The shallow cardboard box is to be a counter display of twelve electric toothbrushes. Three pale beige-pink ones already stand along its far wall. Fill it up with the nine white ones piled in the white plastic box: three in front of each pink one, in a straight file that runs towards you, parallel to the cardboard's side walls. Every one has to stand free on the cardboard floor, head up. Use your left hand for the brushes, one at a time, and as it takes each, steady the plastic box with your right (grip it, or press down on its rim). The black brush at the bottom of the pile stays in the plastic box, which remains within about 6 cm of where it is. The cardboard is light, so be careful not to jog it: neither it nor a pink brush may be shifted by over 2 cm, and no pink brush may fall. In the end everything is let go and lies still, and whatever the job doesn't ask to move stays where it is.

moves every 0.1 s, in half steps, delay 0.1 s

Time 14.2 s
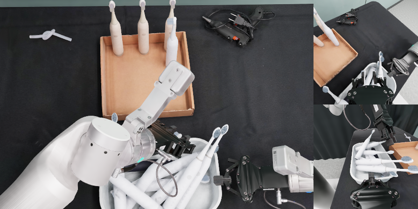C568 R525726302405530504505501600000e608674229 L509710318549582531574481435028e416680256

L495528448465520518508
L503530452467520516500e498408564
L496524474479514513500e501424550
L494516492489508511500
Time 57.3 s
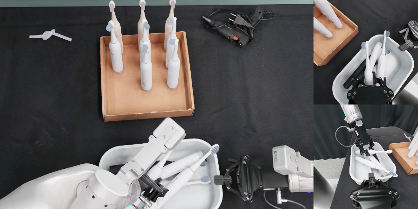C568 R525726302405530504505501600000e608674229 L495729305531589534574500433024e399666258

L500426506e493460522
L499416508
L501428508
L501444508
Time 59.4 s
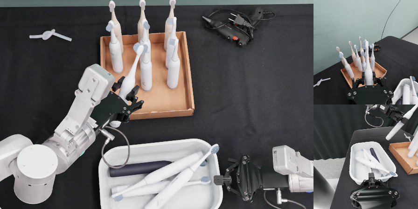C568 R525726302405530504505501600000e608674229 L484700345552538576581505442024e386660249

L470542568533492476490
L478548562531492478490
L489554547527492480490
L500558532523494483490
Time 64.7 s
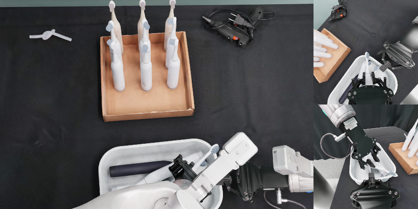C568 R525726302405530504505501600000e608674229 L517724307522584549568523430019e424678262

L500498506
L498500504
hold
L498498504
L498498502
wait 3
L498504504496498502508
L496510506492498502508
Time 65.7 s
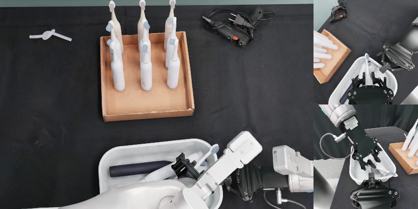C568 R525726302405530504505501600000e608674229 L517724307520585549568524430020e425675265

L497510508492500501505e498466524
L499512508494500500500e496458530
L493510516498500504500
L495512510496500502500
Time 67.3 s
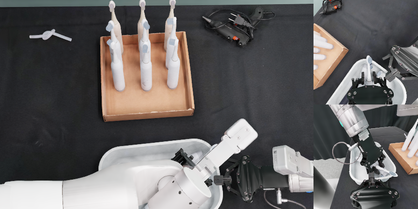C568 R525726302405530504505501600000e608674229 L517732311519589542568519429026e426663274

L502500500500500500473
L502500500500500500473
L502500500500500500485
L500500500500500500487
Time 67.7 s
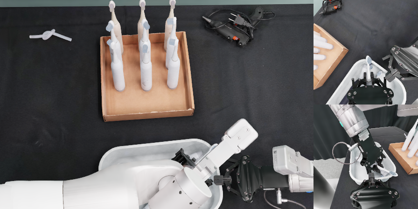C568 R525726302405530504505501600000e608674229 L517732311519589542568519429013e427663274

L500500500500500500487
L500500500500500500487
L500490500
L500480500
L502458500
L500444500
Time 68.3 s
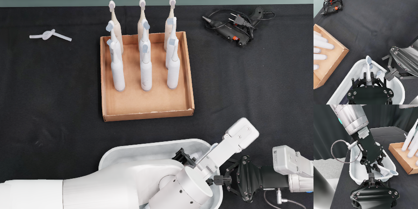C568 R525726302405530504505501600000e608674229 L517730311519589542568519429013e427661274

L500428504e493446522
L500418504e494428526
L499426510
L500444506
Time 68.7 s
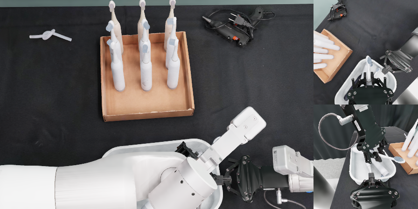C568 R525726302405530504505501600000e608674229 L518716311519589541568519429013e426652278

L500472502e497464510
L500488502e498474506
L496498502
hold
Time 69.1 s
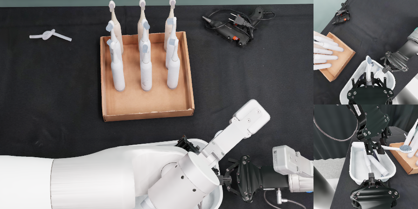C568 R525726302405530504505501600000e608674229 L518711312519589542568519429013e425647280

hold
L497494508504502494490
L493488520507504490490
L485476541513506477490
L480466557518508467490e414500471
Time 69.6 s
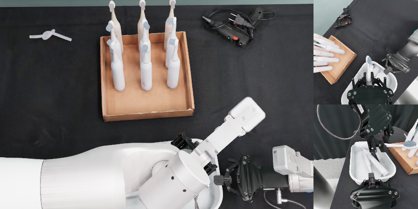C568 R525726302405530504505501600000e608674229 L517709315526585545567518428014e421647278

L468464568520508463490e405500460
L466462572522510463490
L465462574522508461490
L465462574522508461490
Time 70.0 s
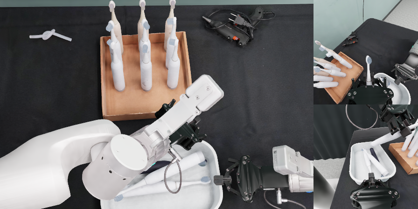C568 R525726302405530504505501600000e608674229 L514699329553565554564511424014e404647271

L464470572522506463490
L466474570522506463490
L479492555522508463490
L489504547522508463490
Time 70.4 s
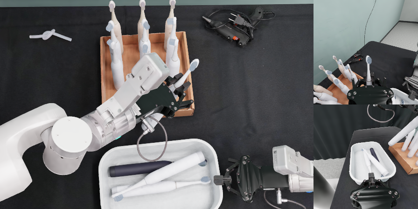C568 R525726302405530504505501600000e608674229 L510690343573536558561506421014e395650264

L498520534520508461490
L506524530520508461490
L507536524518508467490
L507544520514506473490e562572498
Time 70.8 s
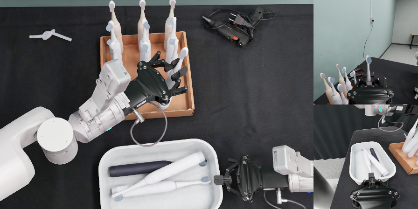C568 R525726302405530504505501600000e608674229 L510691349583503556556502417014e400660262

L505556512509502479490e560566494
L501562508505500486490
L500550504503500492490
L500534504
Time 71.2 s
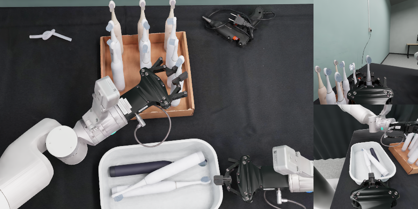C568 R525726302405530504505501600000e608674229 L511701351584488553553501415014e411671262

L500516502
L500506502
hold
hold
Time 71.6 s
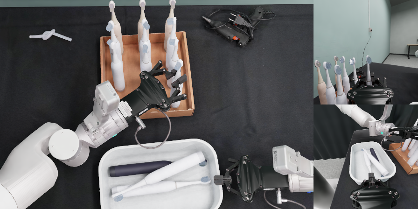C568 R525726302405530504505501600000e608674229 L511704352584487553554501416014e414673262

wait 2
L498502500502500498490
L498506498
L498512500
L500512500
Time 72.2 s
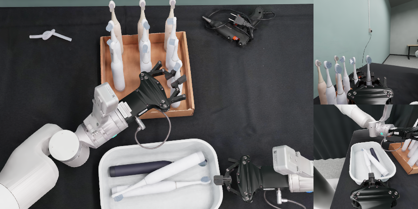C568 R525726302405530504505501600000e608674229 L511705351584486553554501416014e415674262

L500512500
L500512500
L500512500
L500512500
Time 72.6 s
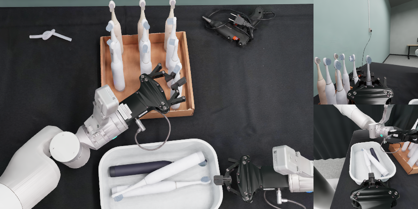C568 R525726302405530504505501600000e608674229 L511707351584485553554501416014e416675262

L500514500
L500500500500500500490
hold
hold
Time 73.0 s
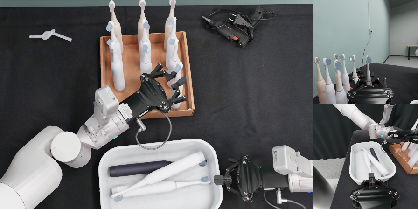C568 R525726302405530504505501600000e608674229 L511707352583484553554501416014e417676262

hold
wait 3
L500502500500500500515
L500502500500500500515
L500502500500500500512
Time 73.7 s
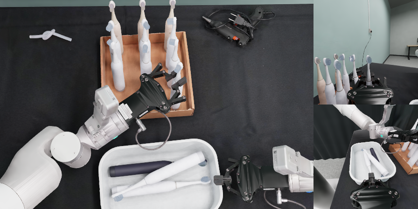C568 R525726302405530504505501600000e608674229 L511707352583484553554501416020e417676262

hold
hold
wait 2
L494496496
L485494491
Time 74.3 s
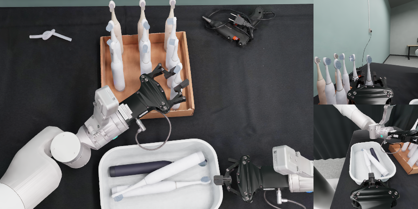C568 R525726302405530504505501600000e608674229 L511707351584484553554501416027e416675261

L469494482494500498500
L460494474490500497500
L465496478470496494500
L477498483453494489500
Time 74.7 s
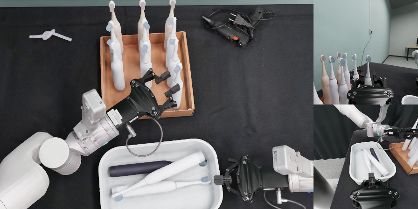C568 R525726302405530504505501600000e608674229 L505706348583487554554494416027e409674259

L487494483443494486500
L491498487435494484500
L493494486435494484500
L495494488435492484500
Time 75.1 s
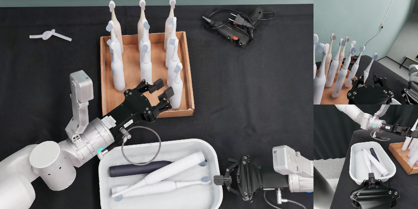C568 R525726302405530504505501600000e608674229 L502708345579505561555452432027e399671254

L495492490437488482500e479498479
L495492490439484482500e485506479
L493496488441476482500
L493496486441474482500
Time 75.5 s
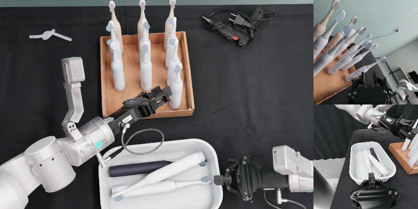C568 R525726302405530504505501600000e608674229 L501708344574525563553421470027e395670251

L497498484441474482500
L495496488441472482500
L498500476445470479500
L504506462447468481500e522546473
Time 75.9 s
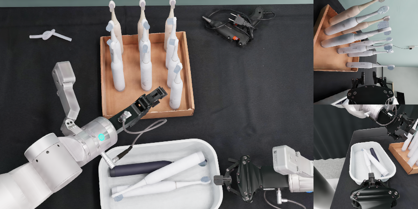C568 R525726302405530504505501600000e608674229 L499709341565545562542412520027e395672249

L506522435449462481500e529564454
L509526419451454479500
L510538403449454481500
L512534403451456481500e548564441
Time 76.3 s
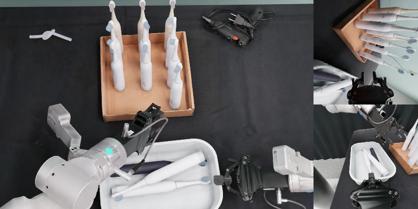C568 R525726302405530504505501600000e608674229 L498715329552561561518423562027e400682241

L512536403453456481500e560568434
L512538405451452481500
L513538427455456485500
L517536451461458486500e575542457
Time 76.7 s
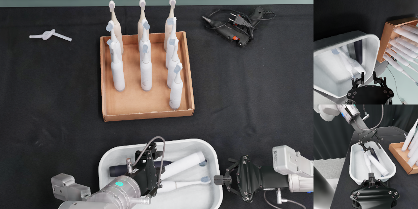C568 R525726302405530504505501600000e608674229 L499724310539576552484450585027e410692231

L513530477473468490500e572536461
L515524491481480491500
L504512502492490497500
Le514506493
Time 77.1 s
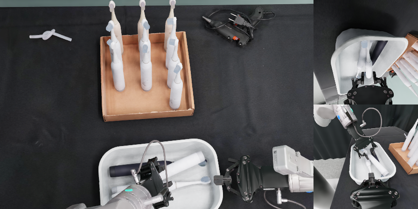C568 R525726302405530504505501600000e608674229 L501729305535582546464467587027e421698226

Le510504493
hold
hold
hold
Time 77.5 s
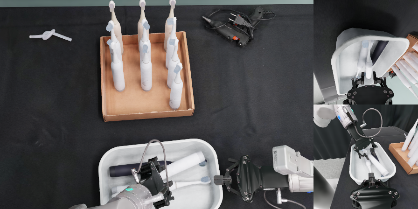C568 R525726302405530504505501600000e608674229 L501729306534582546463467587027e423699225

L502502506504500502500
L505506510506500504500
L508508503
L508510503504500502500e534512468
L508510507508500501500e542514459
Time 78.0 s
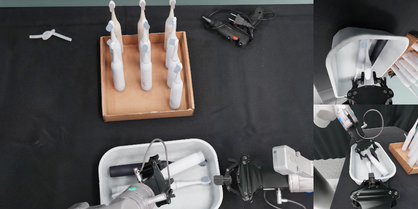C568 R525726302405530504505501600000e608674229 L502730308533581549464463586027e425699225

L512514499504500500500
L506510502
L504508506502500502500e523506483
L506510506e527506478
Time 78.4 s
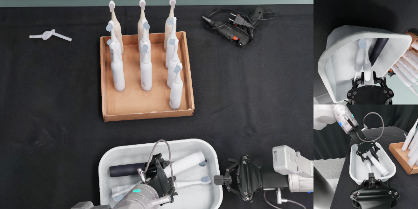C568 R525726302405530504505501600000e608674229 L503732309532579552465459584027e430701220

L508514503500498500500
L502508504
L502508504
L502510508
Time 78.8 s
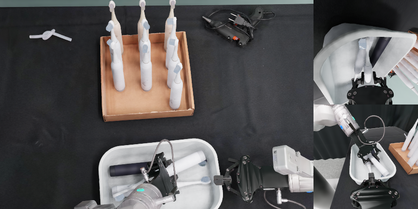C568 R525726302405530504505501600000e608674229 L504734310531579553464459584027e434701217

L502512508
L504510508
L504510508
L502506506
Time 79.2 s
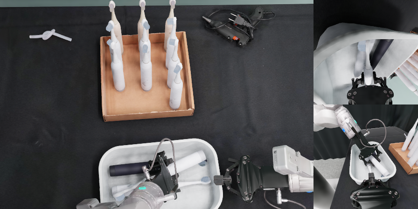C568 R525726302405530504505501600000e608674229 L505736311531579553464458584027e435702217

hold
hold
hold
hold
L502498502502500498483
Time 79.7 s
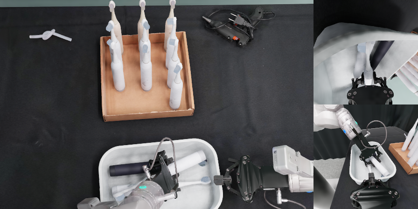C568 R525726302405530504505501600000e608674229 L505737312531579553464459584027e435702217

L502498500502500498483
L500500498500500500487
L500500500500500500487
L500500500500500500487
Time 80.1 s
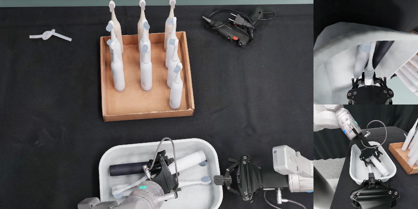C568 R525726302405530504505501600000e608674229 L505737312532579553464458584024e436702217

L500492500
L500484500
L500464502
L498452502
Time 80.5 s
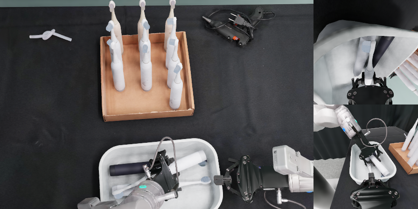C568 R525726302405530504505501600000e608674229 L505735311532579552464459584024e435701218

L500438504504502498490
L500432504e496496528
L498442504e500496526
L502454504
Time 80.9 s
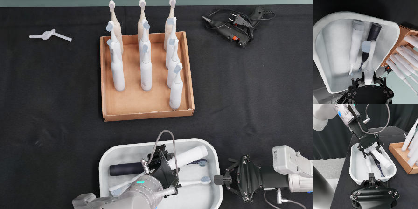C568 R525726302405530504505501600000e608674229 L505723311532579553464459584024e434701223

L502476502
L498490502
hold
hold
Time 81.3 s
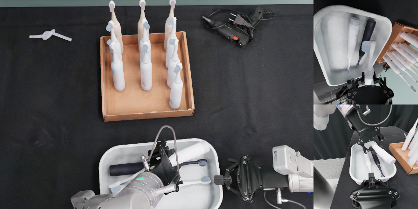C568 R525726302405530504505501600000e608674229 L505719312533578553464458584024e433700227

hold
L497496508503506510490
L493494516507512518490
L484484537516526531490
L479480545519536545490
L472472560523538553490
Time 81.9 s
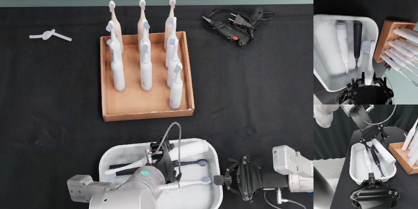C568 R525726302405530504505501600000e608674229 L503717315527580554484449584024e428696236

L472472562525542555490
L468470564528544556490e445406606
L468470564526542557490
L470468564525542555490
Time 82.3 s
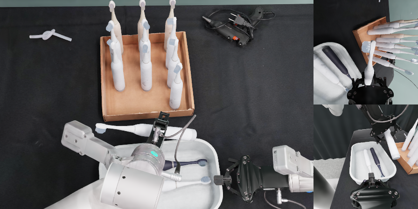C568 R525726302405530504505501600000e608674229 L499712326514578561531438572024e419681256

L472470562525542555490
L474478560525542555490
L478484560523542555490e482436537
L484500559521542555490e490440535
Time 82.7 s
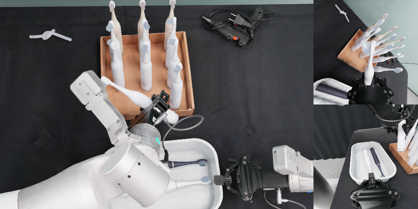C568 R525726302405530504505501600000e608674229 L494708338506570571574449544024e415669266

L488510563523542555490
L491532549521538549490
L494546536519534545490
L497560520515530541490
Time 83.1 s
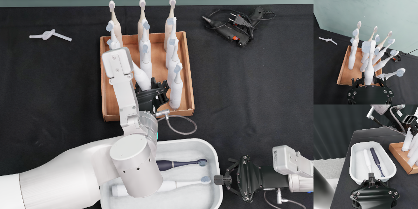C568 R525726302405530504505501600000e608674229 L493711349505559581596476511024e414661271

L499566510512526535490
L500552502508518526490
L500538500505512518490
L502518500502506508490
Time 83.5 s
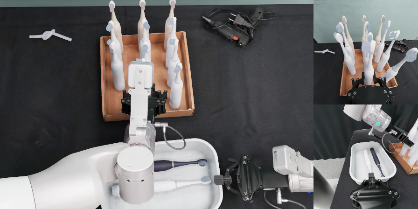C568 R525726302405530504505501600000e608674229 L492722352506553584600498494024e416661271

L500508498
hold
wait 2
L502506500
L502508500502500498490
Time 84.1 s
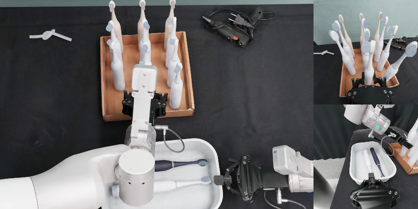C568 R525726302405530504505501600000e608674229 L493723351506553585600500492024e417662271

L502512500
L500514500
L500514500
L502512500
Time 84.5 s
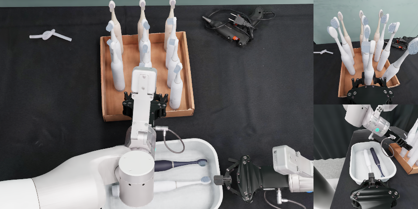C568 R525726302405530504505501600000e608674229 L493725352507552585600499493024e417663271

L502514498
L500516498
L500500500
L500500500500500500490
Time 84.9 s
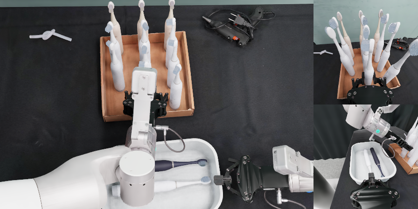C568 R525726302405530504505501600000e608674229 L493725352507551586600499493024e418663271

hold
hold
hold
hold
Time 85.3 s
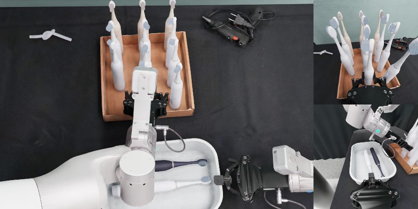C568 R525726302405530504505501600000e608674229 L493725352507551586600499493024e418663271

L500502500500500500515
L500502500500500500515
L500502498500500500512
hold
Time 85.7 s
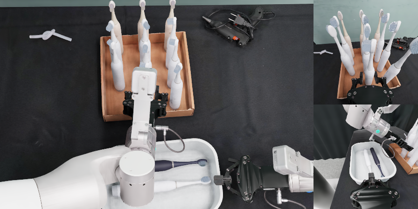C568 R525726302405530504505501600000e608674229 L493726352507551586600499493036e418663271

hold
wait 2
L500494494
L499490486
L494484468498504502500
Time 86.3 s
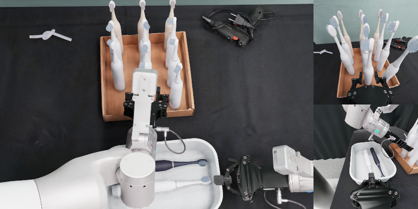C568 R525726302405530504505501600000e608674229 L493725351507551586600499493038e417663271

L491478452496508504500
L490480431489520513500
L488484413481532519500
L484484403475540524500
